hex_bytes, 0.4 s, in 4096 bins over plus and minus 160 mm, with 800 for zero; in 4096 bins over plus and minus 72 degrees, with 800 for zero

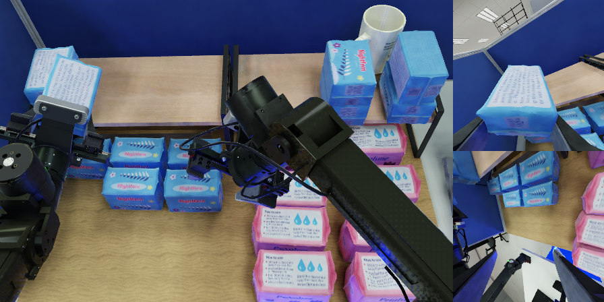R -52 608 333, -56 82 12, 81 57 -11, 88. L -306 554 454, 0 9 100, 89 45 -4, 72. Camera 859, -5 83 55, 100 6 0

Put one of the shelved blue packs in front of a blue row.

8117F780D8008108110026F7D1E5EF8117BDCF1A6F
